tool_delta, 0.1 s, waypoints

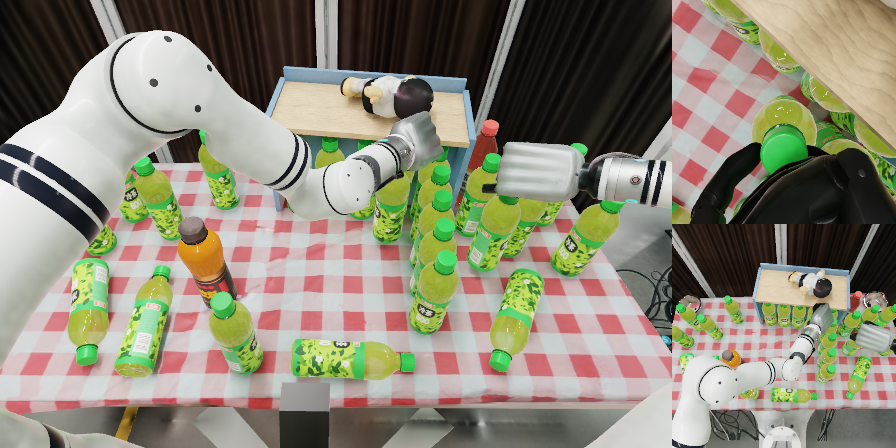R 297 482 479, 4 98 21, -98 0 18, 29, tips -33 98 110, -52 121 132, -44 85 76, -55 85 59, -71 83 44. L 111 487 548, -12 98 17, 82 0 57, 30, tips 28 97 111, 49 122 134, 51 84 90, 60 82 69, 72 87 49. Camera 704, 0 76 65, 100 0 0

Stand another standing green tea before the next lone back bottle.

R496500489499499501471 L494509504500501502470t500500500i500500500
